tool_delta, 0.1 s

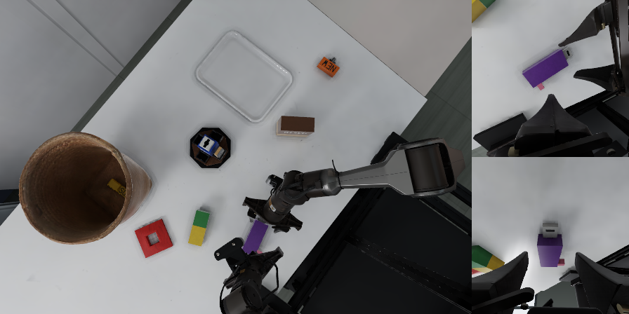R 83 882 -123, -22 86 -47, 91 0 -41, 69. L 55 821 -202, 20 96 17, 80 -26 54, 0. Camera 938, 0 100 7, 100 0 0

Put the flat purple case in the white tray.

R496498501500500500501 L500500499500501499500
